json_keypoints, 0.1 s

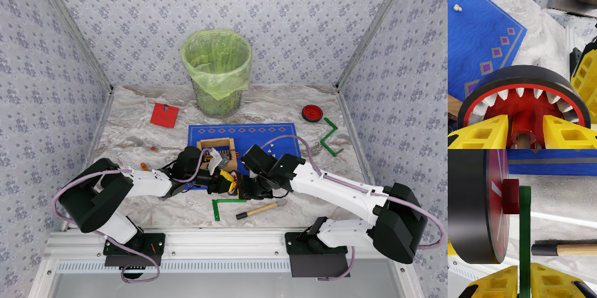R 139 -68 108, -1 40 -92, 0 -92 -40, 8. L 193 -24 98, 0 -92 -39, -79 -24 56, 25. Camera -112 -2 853, 50 0 -87, 0 -100 -1
{"right": {"points": [140.6, -115.5, 218.0, 138.8, -55.1, 113.5, 139.0, -80.5, 102.4]}, "left": {"points": [192.3, 86.5, 144.8, 175.0, -29.4, 110.5, 210.8, -18.4, 85.0]}}

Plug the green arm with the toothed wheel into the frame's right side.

{"right": {"points": [140.4, -115.7, 218.0, 138.6, -58.9, 111.8, 138.7, -77.2, 103.9]}, "left": {"points": [190.9, 111.6, 152.4, 174.4, -4.0, 116.8, 209.2, 7.4, 91.5]}}
